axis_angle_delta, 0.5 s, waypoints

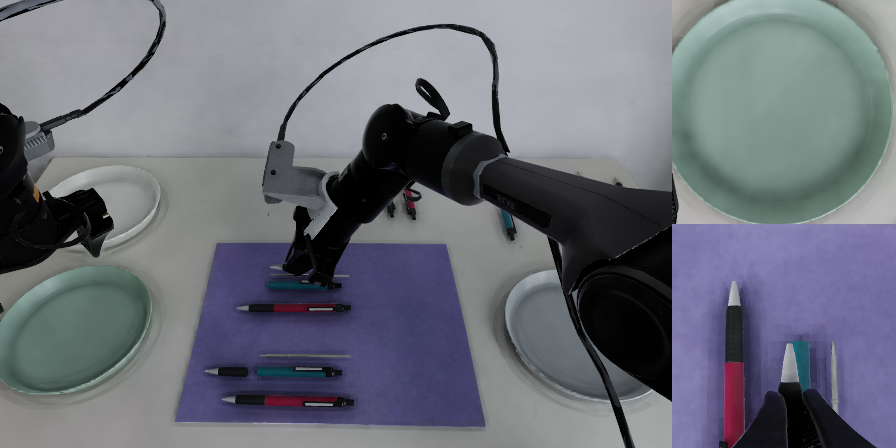R 398 64 64, 1 50 -86, 100 0 1, 10. L 316 306 137, 23 24 -94, 74 -68 1, 93. Camera 15 2 512, 71 3 -70, 3 -100 -1

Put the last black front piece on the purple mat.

right position: -0.8 0.7 1.9; rotation: 0.88 0.47 0.07 2.5; gripper: 0.0
left position: 0.1 0.3 -0.7; rotation: 0.74 0.48 -0.47 1.4; gripper: 9.4
